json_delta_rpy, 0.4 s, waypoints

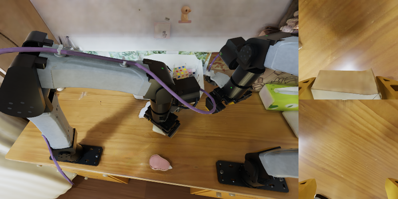R 204 -222 103, 2 9 -100, 55 -83 -6, 75. L 117 -14 74, 1 -2 -100, -58 -82 1, 60. Camera -103 -35 543, 57 14 -81, 13 -99 -8

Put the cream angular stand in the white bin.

{"right": {"position": {"x": -6.7, "y": 7.1, "z": 2.4}, "rotation": {"roll": 0.1, "pitch": -0.7, "yaw": 1.5}, "grip": 0.82}, "left": {"position": {"x": 146.5, "y": 44.2, "z": 74.7}, "rotation": {"roll": -0.3, "pitch": -4.7, "yaw": -27.8}, "grip": 0.21}}
